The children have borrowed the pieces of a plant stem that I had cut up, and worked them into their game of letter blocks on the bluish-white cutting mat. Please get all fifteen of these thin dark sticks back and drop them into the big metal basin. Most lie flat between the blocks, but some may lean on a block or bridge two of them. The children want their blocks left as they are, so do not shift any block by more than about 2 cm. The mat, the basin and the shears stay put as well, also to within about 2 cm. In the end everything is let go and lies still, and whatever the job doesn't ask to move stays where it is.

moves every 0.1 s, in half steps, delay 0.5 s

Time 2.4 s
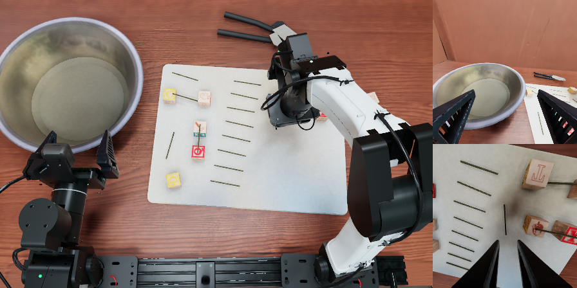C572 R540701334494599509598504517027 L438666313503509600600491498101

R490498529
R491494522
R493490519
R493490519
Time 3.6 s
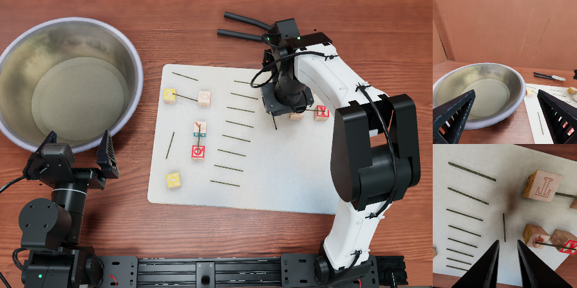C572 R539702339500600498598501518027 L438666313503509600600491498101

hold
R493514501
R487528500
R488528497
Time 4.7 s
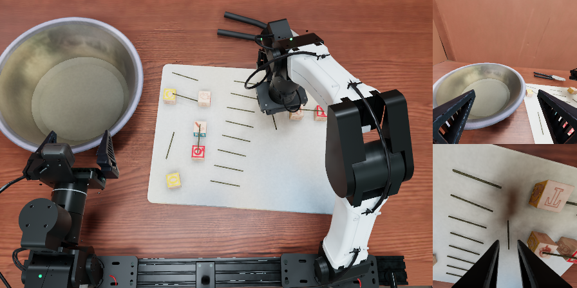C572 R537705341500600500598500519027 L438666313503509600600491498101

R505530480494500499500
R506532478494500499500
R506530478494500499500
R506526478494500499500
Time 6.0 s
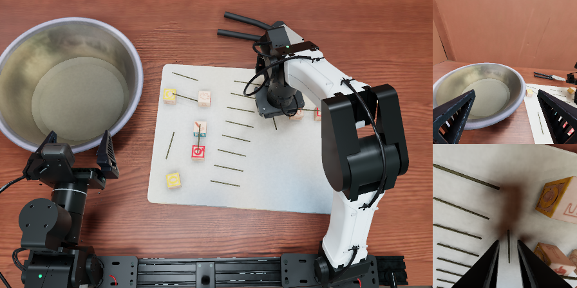C572 R536711342500600501598500518027 L438666313503509600600491498101

R505512485
R505512485
R505512485
R505512485
R505512485
R505512485
R502506492498500499472
R500500500500500500472
R500502500500500500492
hold
R500484504502500501500
R498468508505500503500
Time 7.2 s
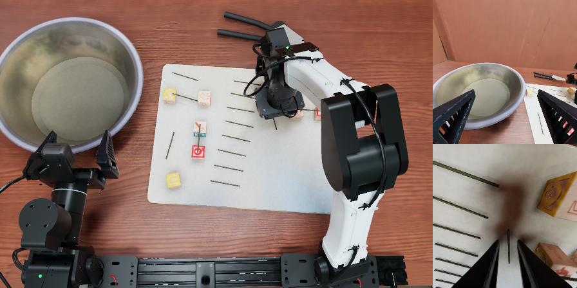C572 R537712341500600500598500518018 L438666313503509600600491498101

R497428510507500504497
R498390513507500504497
R467372522513496509497
R434374530522494513497
R413402522521492517497
R406422514516492517497
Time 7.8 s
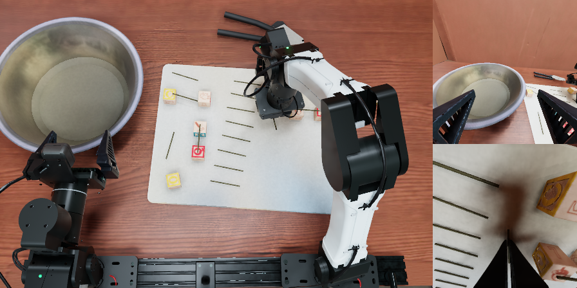C572 R537712340500600499598500518003 L438666313503509600600491498101

R412432512514494518497
R411436514514494520497
R407442512514492520497
R409446509512492521497
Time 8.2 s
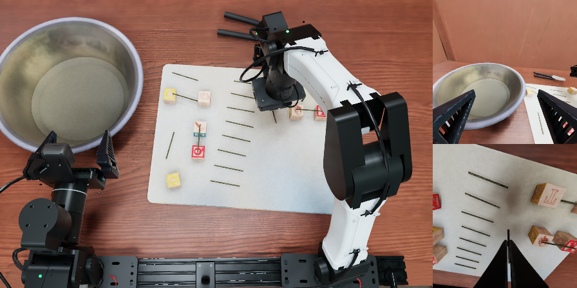C572 R532699341500600499598500521003 L438666313503509600600491498101

R406450510512492521497
R405454511512492521497
R405460511511492519497
R404462513513492520497
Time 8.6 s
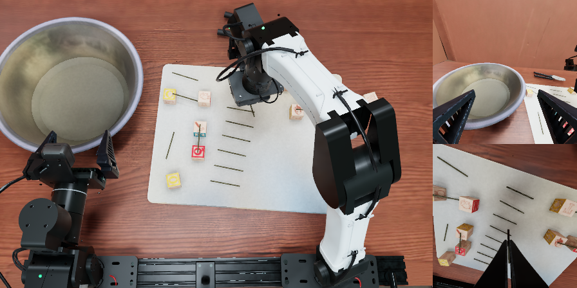C572 R519692342494600505596504527003 L438666313503509600600491498101

R404460515514490520497
R406458514513490520497
R404458513513490520497
R404458513513490520497
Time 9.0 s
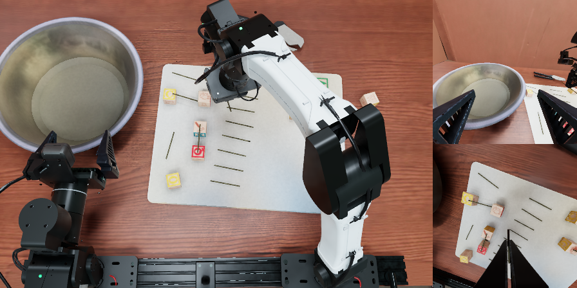C572 R505686343487599510594509533003 L438666313503509600600491498101

R404460513513490520497
R403460512514490520497
R403460512514488520497
R404462509513488520497
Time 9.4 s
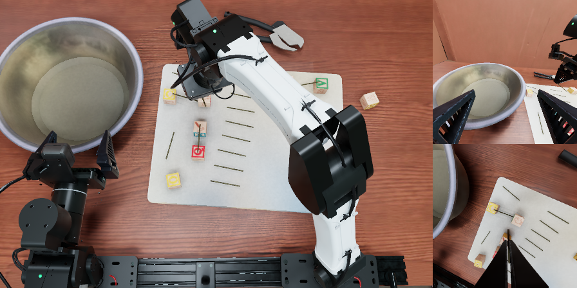C572 R493683344480597515592513538003 L438666313503509600600491498101

R403464511515488519497
R403470511515486519497
R404472509516486517497
R407484508519486516497
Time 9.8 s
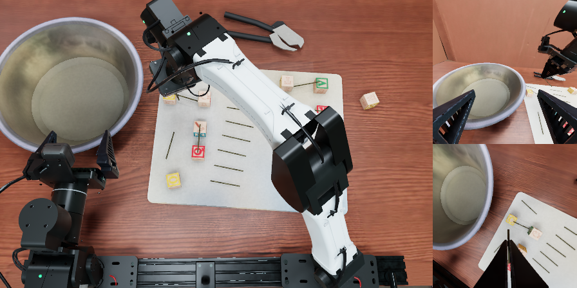C572 R478679346473594521588516544003 L438666313503509600600491498101

R409492509522484515497
R414500507521484512497
R420510510522482511497
R421516510524482510497
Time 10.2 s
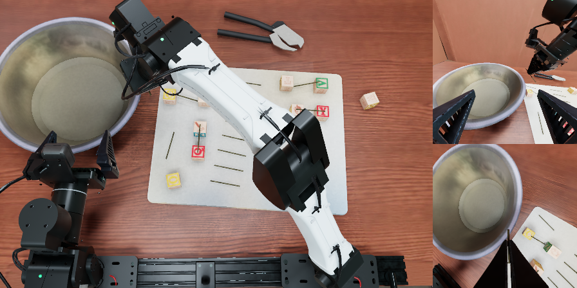C572 R463676347464590526584519552003 L438666313503509600600491498101

R424522509525480508497
R427528509525480508497
R429532508523480507497
R437532507522482506497
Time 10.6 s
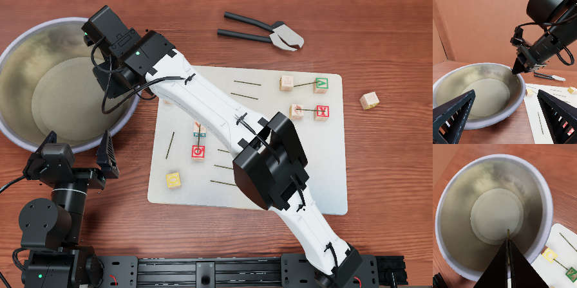C572 R446678348454583530577521561003 L438666313503509600600491498101

R456520507518486504497
R465514507513488506497
R470506512512490508497
R471510510509490509497
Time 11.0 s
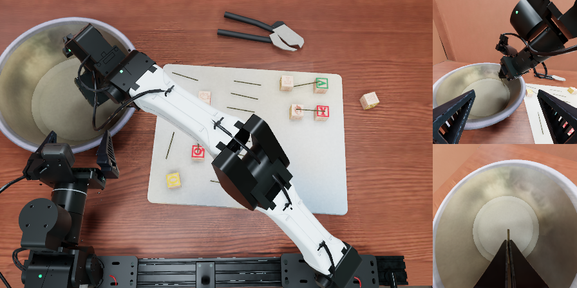C572 R433685349446577535570518569003 L438666313503509600600491498101

R475514506507490508497
R477510502505490507497
R480506499505490504497
R482512496503490504497
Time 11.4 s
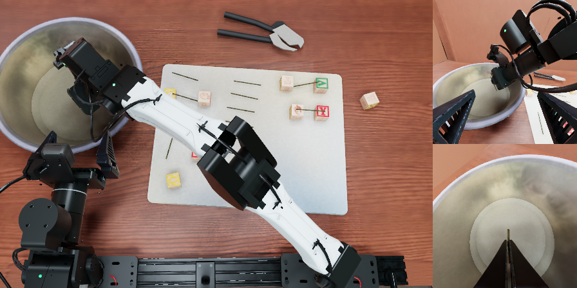C572 R426691349442573536565515574003 L438666313503509600600491498101

R479512497502490505497
R478506496504490506497
R478502496504490506497
R482498496502490505497
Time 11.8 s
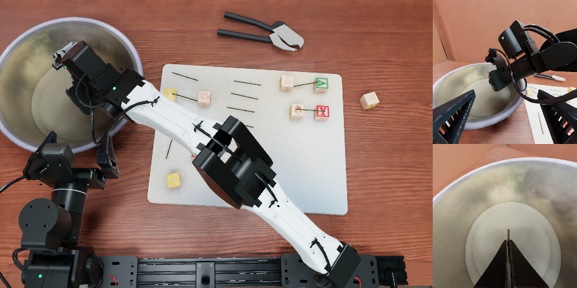C572 R423694351439569538564514576003 L438666313503509600600491498101

R485492495503490504497
R486486497503492504497
R487480498505492504497
R487480498504492506497
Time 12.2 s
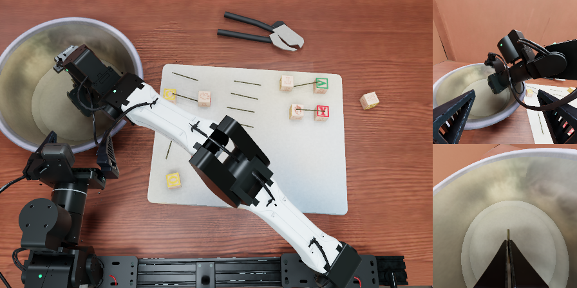C572 R422698352438569538563515577003 L438666313503509600600491498101

R487482498502492505497
R489482499503494504497
R491486500
R498496499
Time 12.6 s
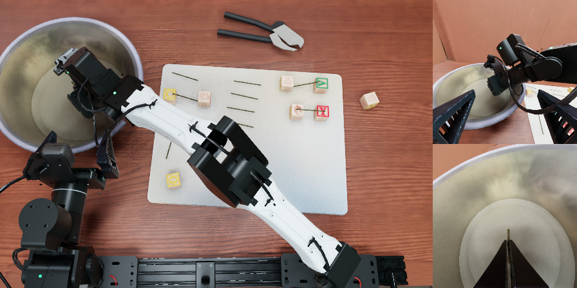C572 R422700351438569537562515577003 L438666313503509600600491498101

R501504498
R501504498
R501504498
hold
